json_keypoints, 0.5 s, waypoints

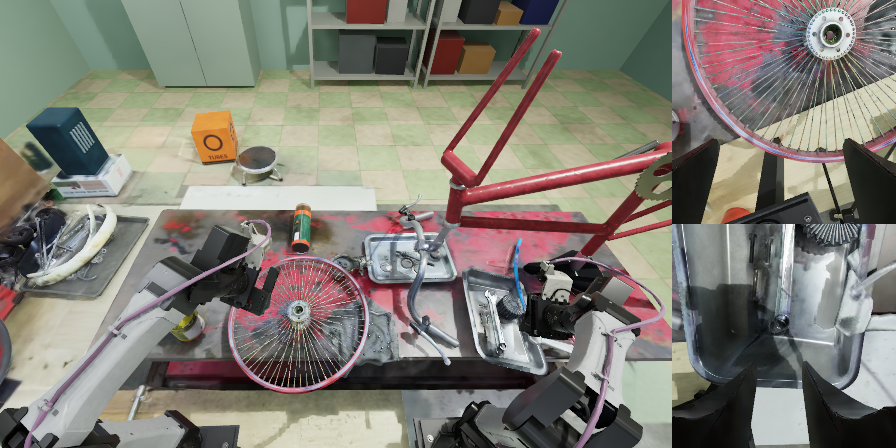R 213 -517 156, 49 -2 -87, -11 -99 -4, 32. L 267 176 255, 48 -23 -85, -41 -91 1, 87. Camera -51 -5 881, 65 -3 -76, -3 -100 1
{"right": {"points": [153.8, -514.6, 259.9, 216.0, -491.1, 156.8, 210.3, -542.2, 154.5]}, "left": {"points": [209.6, 204.1, 357.2, 244.9, 127.7, 256.2, 289.2, 225.1, 254.8]}}

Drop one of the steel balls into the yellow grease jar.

{"right": {"points": [155.1, -515.0, 275.4, 219.0, -494.7, 172.8, 213.4, -545.3, 171.9]}, "left": {"points": [214.0, 69.0, 289.8, 229.5, -13.8, 189.0, 297.7, 68.7, 188.6]}}
